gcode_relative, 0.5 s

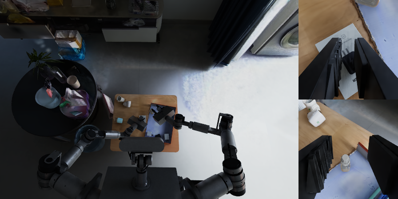R 493 -82 174, 61 48 -63, 64 -77 3, 40. L 441 23 41, 51 -29 -81, -49 -87 0, 14. Camera 63 -20 1529, 35 -1 -94, 2 -100 1

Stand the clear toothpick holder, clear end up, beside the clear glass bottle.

T1 G91 G1 X0.0 Y0.0 Z0.0 A0.0 B0.0 C0.0 S38.0
T2 G91 G1 X-11.6 Y-0.4 Z0.8 A0.0 B0.0 C0.0 S14.2
